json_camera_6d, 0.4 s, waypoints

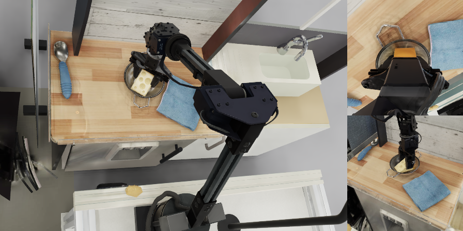R -62 -87 768, -28 45 85, 86 50 1, 36. Camera 700, 34 -32 -88
{"arm": {"position": [-0.062, -0.087, 0.768], "rotation": [0.421, -0.738, 0.527, 0.864, 0.503, 0.014], "gripper": 0.036}}

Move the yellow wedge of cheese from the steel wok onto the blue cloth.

{"arm": {"position": [-0.060, -0.099, 0.753], "rotation": [0.413, -0.737, 0.535, 0.868, 0.497, 0.016], "gripper": 0.023}}
